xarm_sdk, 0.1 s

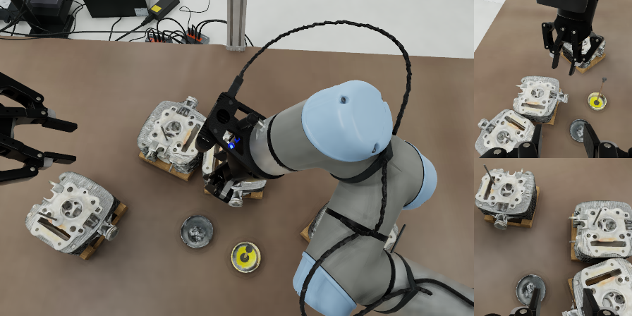R 411 3 333, 17 47 -87, 93 -36 -1, 44. L 382 196 473, 18 -65 -74, -98 -16 -10, 44. Camera 210 -29 846, 40 -1 -92, 4 -100 3
right.set_servo_cartesian([411.1, 3.5, 332.6, -179.5, -30.0, 68.5])
right.set_gripper_position(422)
left.set_servo_cartesian([381.9, 195.8, 473.1, -172.4, -41.6, -86.0])
left.set_gripper_position(430)

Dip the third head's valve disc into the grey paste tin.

right.set_servo_cartesian([422.2, 13.2, 324.8, -179.5, -31.0, 68.5])
right.set_gripper_position(427)
left.set_servo_cartesian([381.9, 195.8, 473.3, -172.4, -41.6, -86.0])
left.set_gripper_position(427)
